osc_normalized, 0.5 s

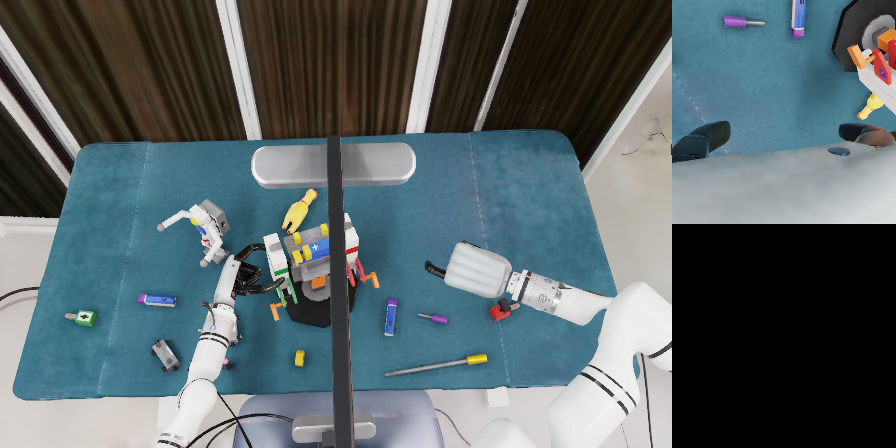R 393 -250 257, 37 20 -91, 17 95 27, 87, tips -14 78 139, -24 150 149, -24 69 86, -40 74 74, -55 78 62. L 454 105 192, 29 -95 -4, 96 29 1, 65, tips -11 83 133, 2 141 152, 10 72 83, 28 75 80, 45 79 71. Camera -43 0 1238, 49 -2 -87, -6 -100 -1

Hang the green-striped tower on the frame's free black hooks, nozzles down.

[0.000, 0.000, 0.000, 0.000, 0.000, 0.000, -0.75, 0.000, 0.000, 0.000, 0.000, 0.000, 0.000, 0.000, 0.000, 0.000, 0.000, 0.000, 0.000, 0.000, 0.000, 0.000, 0.013, -0.050, -0.002, 0.001, 0.000, -0.003, 0.64, 0.000, 0.000, 0.000, 0.000, 0.000, 0.000, 0.000, 0.000, 0.000, 0.000, 0.000, 0.000, 0.000, 0.000, 0.000]
